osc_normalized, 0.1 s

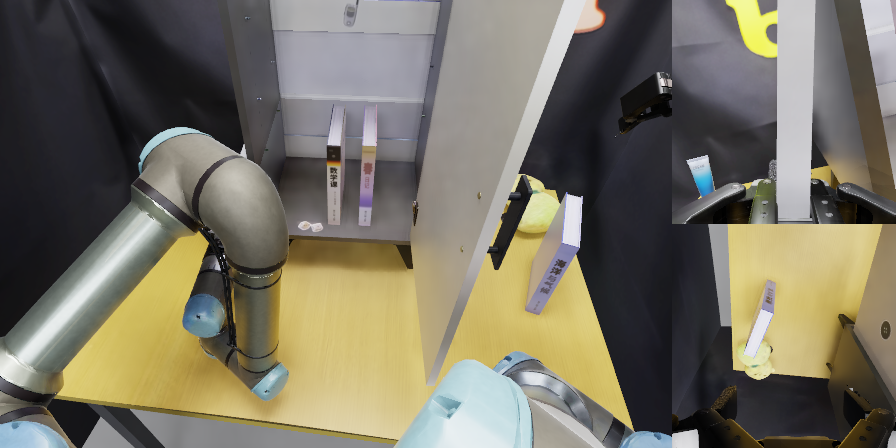R 377 -417 580, 49 -1 -87, 0 100 -1, 87. L 612 244 180, 100 -4 -5, -5 -97 -25, 17. Camera -116 -4 908, 69 1 -73, 2 -100 0

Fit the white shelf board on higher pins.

[0.000, 0.000, 0.000, 0.000, 0.000, 0.000, -1.00, -0.004, 0.004, 0.031, -0.011, 0.001, -0.001, 1.00]
